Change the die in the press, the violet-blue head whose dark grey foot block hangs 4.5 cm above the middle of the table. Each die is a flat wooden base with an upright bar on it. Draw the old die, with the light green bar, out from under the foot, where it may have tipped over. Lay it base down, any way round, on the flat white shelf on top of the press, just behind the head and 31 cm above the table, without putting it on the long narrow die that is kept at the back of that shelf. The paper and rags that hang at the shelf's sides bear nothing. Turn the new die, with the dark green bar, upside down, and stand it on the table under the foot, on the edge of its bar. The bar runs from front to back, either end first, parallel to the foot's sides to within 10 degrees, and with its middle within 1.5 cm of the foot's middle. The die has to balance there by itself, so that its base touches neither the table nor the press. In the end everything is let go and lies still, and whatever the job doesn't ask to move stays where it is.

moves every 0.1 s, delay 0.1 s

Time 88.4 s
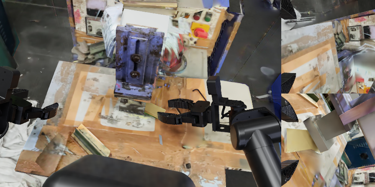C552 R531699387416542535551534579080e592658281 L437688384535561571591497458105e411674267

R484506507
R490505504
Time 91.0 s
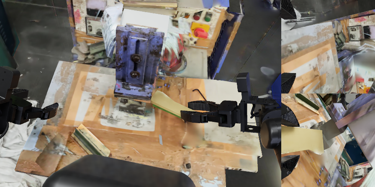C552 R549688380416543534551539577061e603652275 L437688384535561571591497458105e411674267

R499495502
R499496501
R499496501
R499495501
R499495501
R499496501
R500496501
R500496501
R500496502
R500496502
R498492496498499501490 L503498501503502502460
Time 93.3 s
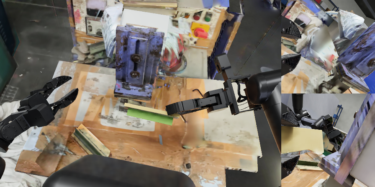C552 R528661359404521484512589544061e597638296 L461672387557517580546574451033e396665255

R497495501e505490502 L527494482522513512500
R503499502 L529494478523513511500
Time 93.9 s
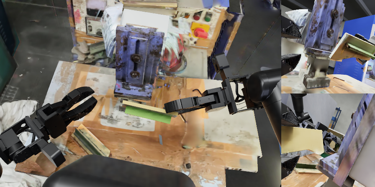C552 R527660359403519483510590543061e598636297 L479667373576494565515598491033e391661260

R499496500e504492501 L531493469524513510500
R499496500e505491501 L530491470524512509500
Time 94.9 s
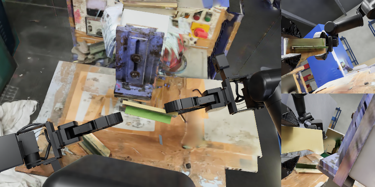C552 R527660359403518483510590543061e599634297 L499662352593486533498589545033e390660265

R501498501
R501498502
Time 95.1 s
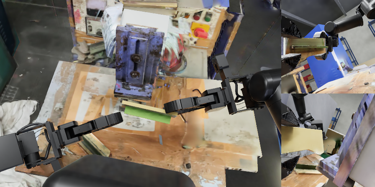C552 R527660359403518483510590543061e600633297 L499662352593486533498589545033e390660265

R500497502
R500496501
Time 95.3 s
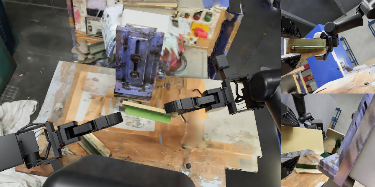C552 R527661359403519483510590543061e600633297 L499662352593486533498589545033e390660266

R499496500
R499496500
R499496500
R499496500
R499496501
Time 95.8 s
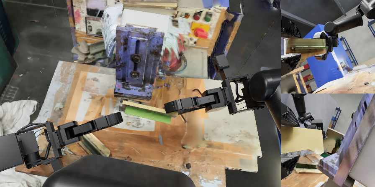C552 R527660359403519483510590543061e600633297 L499662352593486533498589545033e390660266

R500497501
R500498501
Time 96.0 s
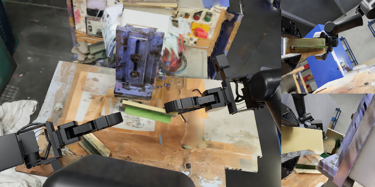C552 R527660359403518483510590543061e600633297 L499662352593486533498589545033e390660266

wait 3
L508500503
L516500506
L521498508
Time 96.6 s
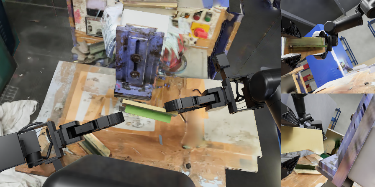C552 R527660359403518483509590543061e600632297 L501662353593486533498589545033e392661267

L522496509
L516496506
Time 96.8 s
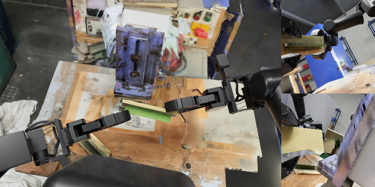C552 R527660359403518483509590543061e600632297 L505662355593486533498589545033e394663269

L509497503
L503500502500500500467
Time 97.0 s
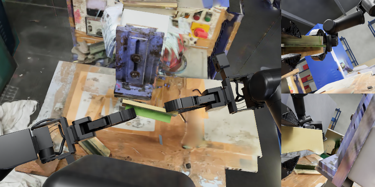C552 R527660359403518483509590543061e600632297 L508661356593486533498589545033e396665271

L501500501500500500467
L500500500500500499477
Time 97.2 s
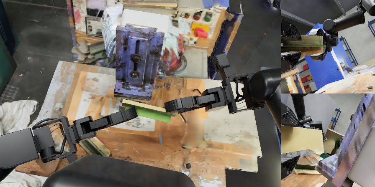C552 R527660359403518483509590543061e600632297 L508661356593486533498589545015e397665271

L500500500499499500495
L500501500499499500495
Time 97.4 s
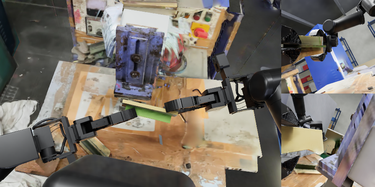C552 R527660359403518483509590543061e600632297 L508661356593485533498589545006e397665271

L500501500500500500495
hold
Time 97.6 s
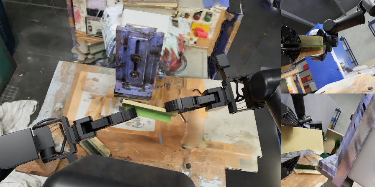C552 R527660359403518483509590543061e600632297 L508661356593485533498589545006e397665271

hold
hold
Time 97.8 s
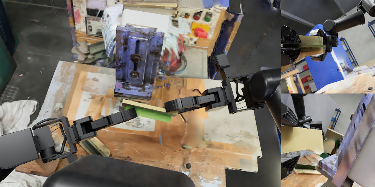C552 R527660359403518483509590543061e600632297 L508661356593485533498589545006e397665271

hold
R500499499500500500520
R500499499500500500520
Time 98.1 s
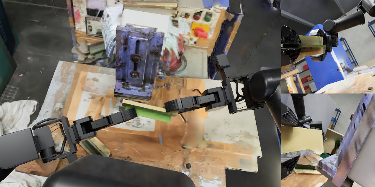C552 R527660359403518483509590543062e600632297 L508661356593485533498589545006e397665271

R500500500500500500516
R501503501500500499506
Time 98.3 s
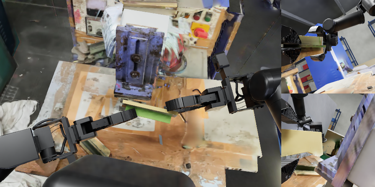C552 R527659359403517483508590543076e600632297 L508662356593486533498589545006e397665271

R501503501 L500497500
R501504500 L500497500
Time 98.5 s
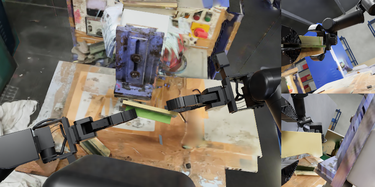C552 R527658359403517483508590544079e600632297 L508662356593486533498590545006e397665271

R502504500 L500497500
R502504500 L500497500
R510503502 L500497500
R518502503 L500498501
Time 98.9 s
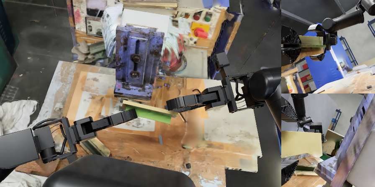C552 R527658359403517482508590544079e600632297 L508662356593486533498590545006e397665271

R528507498503503497509 L496492503498500499495
R534513491506505496509 L492485505495500498495
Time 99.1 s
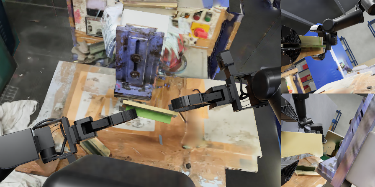C552 R531658359403517483508589545080e602631296 L508661356593486533498590544006e396665271

R526525477512508494507 L484469511491501497495
R514535467517509492500 L479457515488502496495
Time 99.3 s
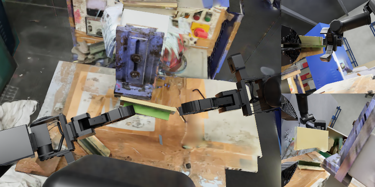C552 R537660357403521489513585551086e608632289 L506658357593486534500593538006e395663272

R494538469516508490500 L474447519488501496495
R477537477515507488500 L473446518486502496495
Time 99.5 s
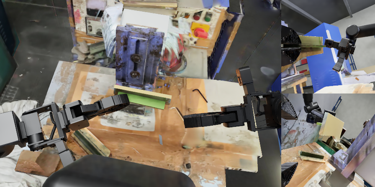C552 R538667352404528499522577560088e614636277 L501648361593487534503596528006e391659275

R459534484515505488500 L472445517485502495495
R452534489514504486500 L472447519485502495495
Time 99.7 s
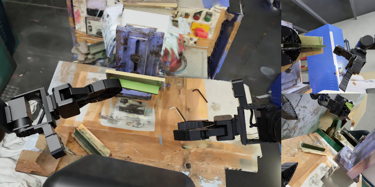C552 R532673349407536508532567567088e616639269 L496637364593488534507599516006e387654279

R447531490513504486500 L475450522485501496495
R447530492514504487500 L478451523485501497495
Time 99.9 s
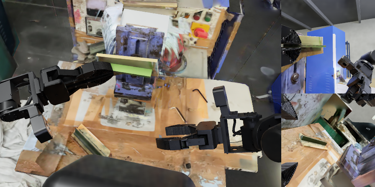C552 R522680348412545516542555572088e614644266 L490627368593489534511599503006e384648282

R446531492514504487500 L484455527483501498495
R445532491513504486500 L490459530481501499495
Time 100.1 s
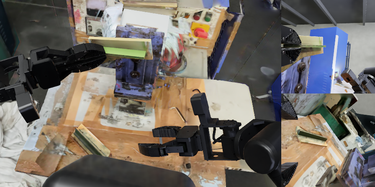C552 R512686348418552525550542576088e611649266 L486617372594491534513599490006e382643287

R443528494512505486500 L497463534479500500495
R443526497511507486500 L502465536479500501495
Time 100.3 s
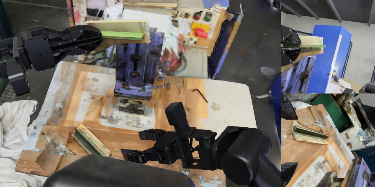C552 R501692348426557535557528577088e605655267 L485610379594497535513596473006e382639292

R445521503510508486500 L510469539478501502495
R447518506509509487500 L515471543476501503495
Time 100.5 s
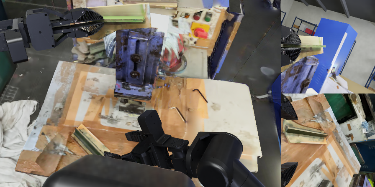C552 R491696349435561545565515575088e595662270 L485605387594505534511589457006e385636300

R461512507506507491500e446523509 L522475546475501504495
R474510502503505494500e462514504 L526477548474501505495
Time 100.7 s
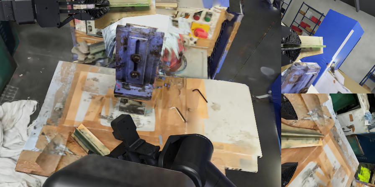C552 R481698351443563553570504571088e583667274 L489601396594515532508579440006e392633311

R491508502501503496500 L527486544473501506495
R497506498 L526492539473500506495
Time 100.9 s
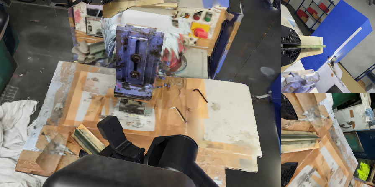C552 R477699352447564556573501569088e577670275 L494599405593525526504565424006e402627322

R503505500 L523506530473498506495
R502504500 L520516522473497507495
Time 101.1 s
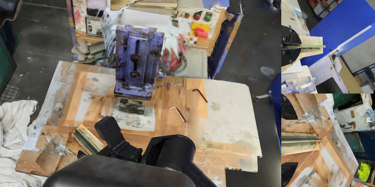C552 R476699352447564556573500569088e576670275 L500600413592534520501548412006e412619329

R502504500 L517530513472497508495
R502504500 L515537506472497508495
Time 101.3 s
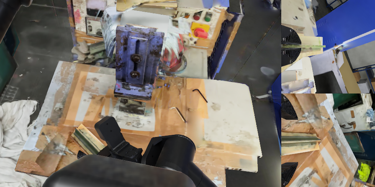C552 R476699352447564556573500569088e576670275 L503605416589543514501529404006e421613334

R502504500 L511539502478497507495
R502504500 L508536502484498505495
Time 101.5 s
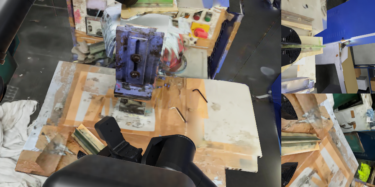C552 R476700352447564556573500569088e576670275 L506614417586550506502510401006e428609336

R502504500 L503529501492499502495
R501503500e504497503 L501523501
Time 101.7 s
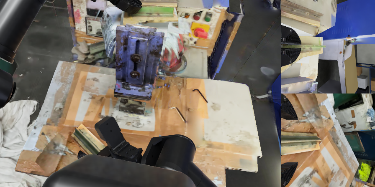C552 R476700352447564556573500569088e576670275 L508621417585553502502501400006e431609336

Re505497504 L499516500
R502501501 L500509500
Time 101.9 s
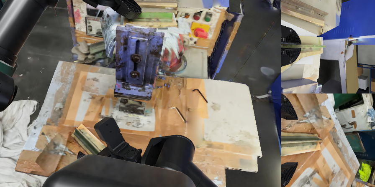C552 R476700352447565555573500569088e577669275 L508625417585553502503500400006e431611336

L500503500
L500502500
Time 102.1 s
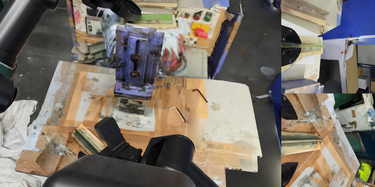C552 R477700352448565555573500569088e577669276 L508626417585553502503500400006e431612336

L500502500
L500502500
L500502500
L500502500
L500502500
L500502500
L500502500
L500502500
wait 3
R496506503 L500502500499500501527
R492513507500498500500 L499501500499500501527
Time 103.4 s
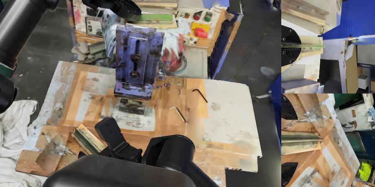C552 R477701352448564556573500569088e577669276 L508626417585553502503500400008e431612336

R489517509 L500498500500500500522
R489517512 L499498500500500500509
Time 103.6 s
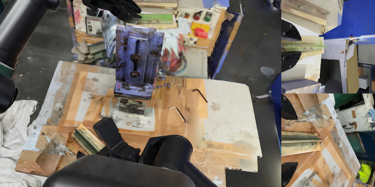C552 R475704354447564555572500570088e576669277 L508627417584553502503500400026e431612336

R490511508 L499498500
R494507504 L499498500
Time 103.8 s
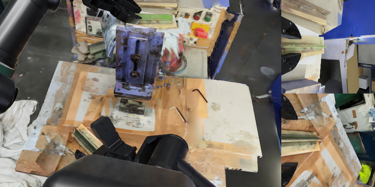C552 R473707356447565555572500570088e575668278 L508627417584554502503500400031e431612336

R497502502500500500463 L499498500
R499501500500500500463 L499498500
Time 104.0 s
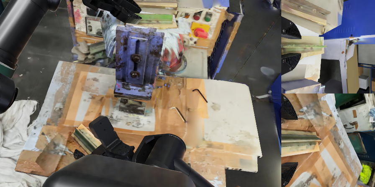C552 R472708357447565555572500570085e574668279 L508627417584554502503500400031e431612336

R500500500500500500470 L499498501
R500500500500500500486 L499498501
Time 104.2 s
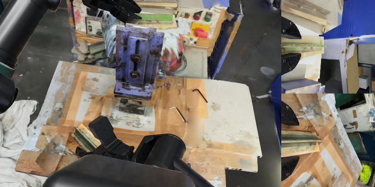C552 R472708357447565555572500570066e574668279 L508627417584554502503499400031e431612336

R500500500500500500486 L501498500
R500500500500500500486 L501498500
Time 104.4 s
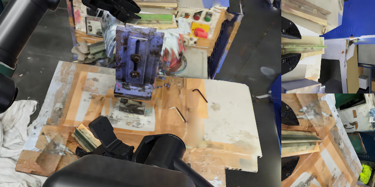C552 R472708357447565555572500570066e574668279 L508627417584554502503499400031e432612336

L501498500
L501498500
L501498500
L501498500
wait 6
R500492500
R500484500
R504473501509497497490
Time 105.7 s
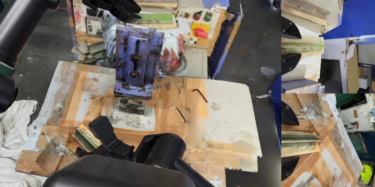C552 R472707356447565554572500570066e574668279 L508627417584554502503499400031e432612336

R508467502517494494490
R513469498523491491490 L495495500
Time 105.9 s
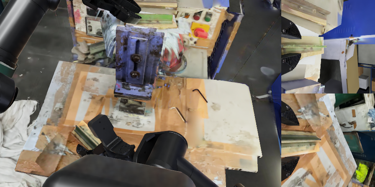C552 R474701357448562558570492571066e576667280 L508627417584554502503499400031e432612336

R514471496526489489490 L490490500
R514474494527489488490 L477483498499499499500
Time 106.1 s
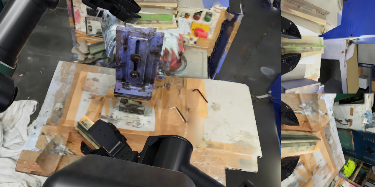C552 R477695357449555566564473572066e582664281 L507625417584554502503499400031e431611336

R514474494527489488490 L468479497
R514477493526488488490 L458490492495497498540
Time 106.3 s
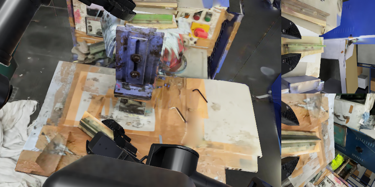C552 R480689357448545573556454569066e590659282 L502622416585553502503498400031e428610336

R514479494526487489490 L453503486491495496540
R514482494526487489490 L451521480488494495540
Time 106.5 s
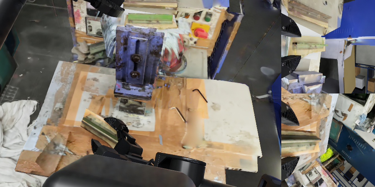C552 R483684357445535576546436562066e597653283 L493619414586551502506494400049e422611334

R515485495526488488490 L455529475486495495524
R514487495525488488490 L466534470485496494513
